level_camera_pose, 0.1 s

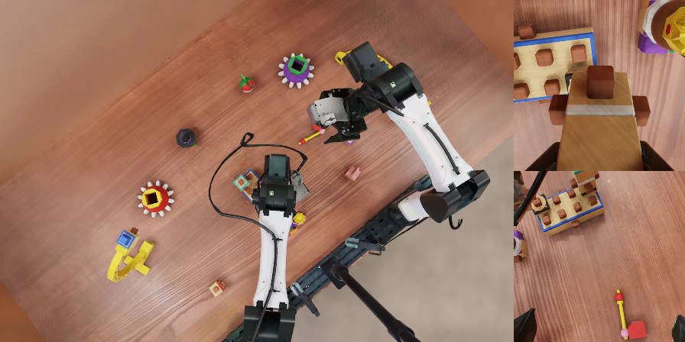R 154 995 198, -55 80 -24, -30 8 95, 73. L 40 1118 10, 2 100 -7, 58 -7 -81, 30. Camera 1273, 0 100 9, 100 0 0
R538749300445580476470508595073 L510779252502600493558493419030

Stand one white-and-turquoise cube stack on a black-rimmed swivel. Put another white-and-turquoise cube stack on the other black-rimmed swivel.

R539750300447581475471510595074 L508784252485597483565497424000
